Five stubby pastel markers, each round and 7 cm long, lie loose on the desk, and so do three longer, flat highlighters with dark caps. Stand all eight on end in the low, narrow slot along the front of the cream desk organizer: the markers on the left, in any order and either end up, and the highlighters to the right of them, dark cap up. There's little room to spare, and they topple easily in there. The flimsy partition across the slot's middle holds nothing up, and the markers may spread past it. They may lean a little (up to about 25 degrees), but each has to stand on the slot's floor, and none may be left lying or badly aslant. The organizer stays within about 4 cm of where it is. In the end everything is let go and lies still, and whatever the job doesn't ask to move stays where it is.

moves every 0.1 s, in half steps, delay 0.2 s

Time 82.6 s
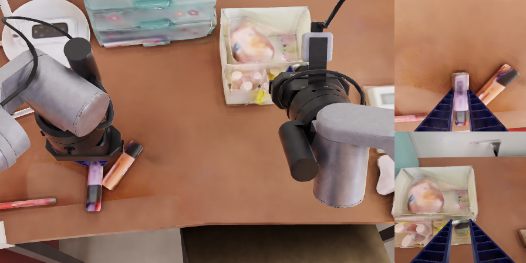C570 R545701355498560580600500502028e599626274 L455722318500600500600500500022e427627267

R501486492 L500482500500500500492
R502472486 L500466500
R490454476501502506500 L513440506509486497490
R483444467500504512500 L525424510515474494490
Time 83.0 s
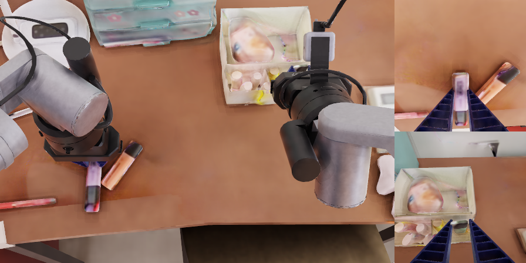C570 R546699354499560580600500502028e600625274 L455721317499600500600501501022e425627267

R458444448496516538500 L542430515529454487490
R438450435490526559500 L558440518538432478490
R426452422487530567500 L569454510540428468490
R426448422486534569500e502548464 L573462512541428462490e475554443
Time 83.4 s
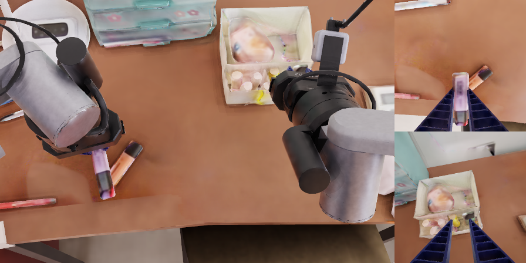C570 R538686344493562578596525489028e604625271 L461706321503598520592489537022e416625261

R424452422483530566500e492558462 L573466510538430454490e489572435
R430454425481530564500 L576466509535434447490
R441460439483528554500 L571466510532440443490
R450466449484522544500 L574466509531444436490
